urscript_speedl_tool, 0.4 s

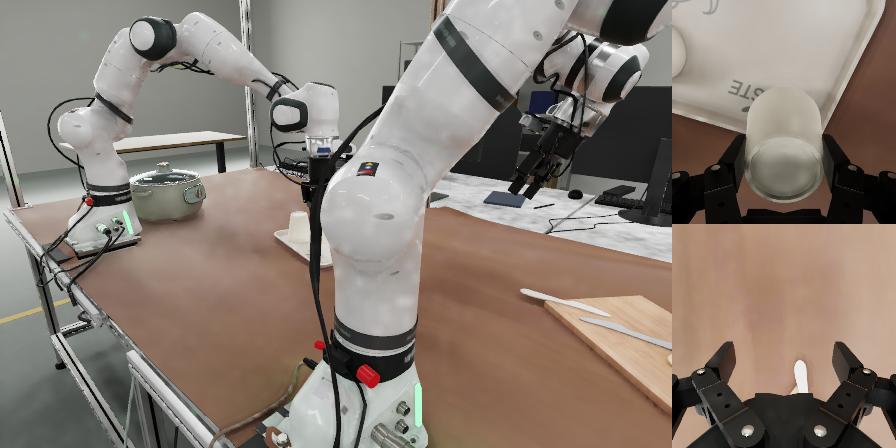R 424 237 894, -46 89 9, 70 29 66, 88. L -36 346 1053, 0 100 -5, 79 -3 -61, 61. Camera 469, 0 33 95, 100 0 0

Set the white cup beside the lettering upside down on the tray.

speedl(in_tool([-0.113, 0.016, 0.019, -0.14, -0.23, -0.12]), a=5) # right
rq_move(12) # right
speedl(in_tool([0.001, 0.000, 0.076, 0.00, 0.00, 0.01]), a=5) # left
rq_move(194) # left
